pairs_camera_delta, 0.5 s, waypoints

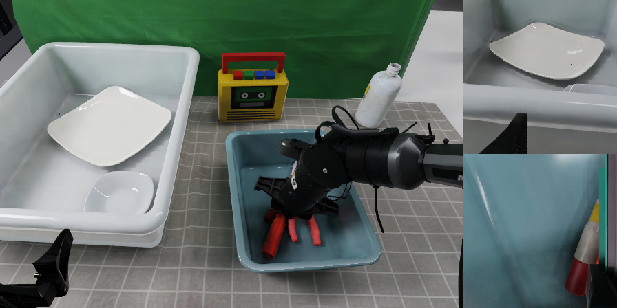R 101 107 552, -14 48 87, 94 34 -4, 21. L -268 112 369, -2 -55 83, 100 -2 1, 100. Camera 516, 4 -67 -74

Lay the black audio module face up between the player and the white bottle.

R: position x=+28 y=-80 z=-21 rotation rx=+1.1 ry=+0.1 rz=+0.0 grip=-21
